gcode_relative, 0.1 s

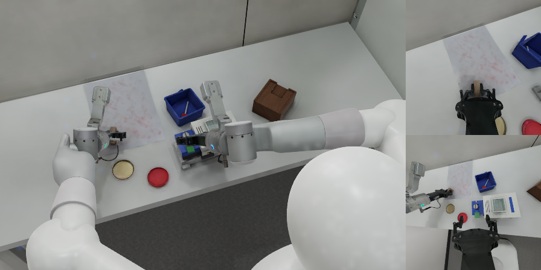R 500 91 173, 62 24 -75, 8 -97 -24, 69. L 668 308 37, 60 -22 -77, -34 -94 0, 18. Camera -76 235 1119, 51 -15 -84, -28 -96 0

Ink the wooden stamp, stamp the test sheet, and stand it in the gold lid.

T1 G91 G1 X0.0 Y0.0 Z0.0 A0.0 B0.0 C0.0 S70.4
T2 G91 G1 X-14.6 Y-0.6 Z3.5 A0.0 B0.0 C0.0 S0.0
